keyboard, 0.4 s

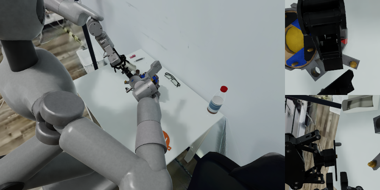R -77 631 649, -34 43 84, 49 84 -24, 9. L -101 647 701, 44 90 -8, -83 37 -41, 5. Camera 878, 0 78 63, 100 0 0

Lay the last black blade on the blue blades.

R> d26 r7 s30 i4 q4 l8 z41 L> a14 r28 w41 i3 e7 j2 x5
